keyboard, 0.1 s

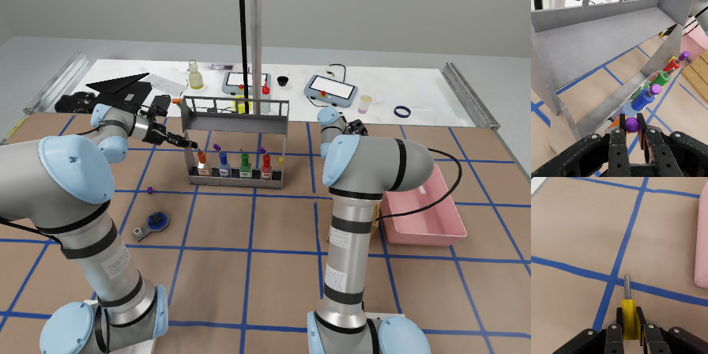R 406 903 852, 55 82 14, 25 0 -97, 18. L -260 738 746, 76 60 24, 55 -40 -74, 16. Camera 949, 1 78 63, 100 -1 0

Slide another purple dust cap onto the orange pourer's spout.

R> x18 L> f1 x16
